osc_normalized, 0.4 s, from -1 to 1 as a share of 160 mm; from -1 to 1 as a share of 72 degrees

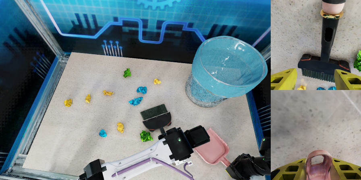R 216 -406 48, -8 18 -98, -63 75 19, 25. L 304 -139 90, 33 -5 -94, -47 86 -21, 46. Camera 174 -8 763, 45 7 -89, 13 -99 -1

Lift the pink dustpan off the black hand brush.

[-0.003, 0.002, -0.049, -0.002, -0.001, -0.001, 1.00, 0.000, 0.000, 0.000, -0.002, -0.004, 0.000, 0.04]
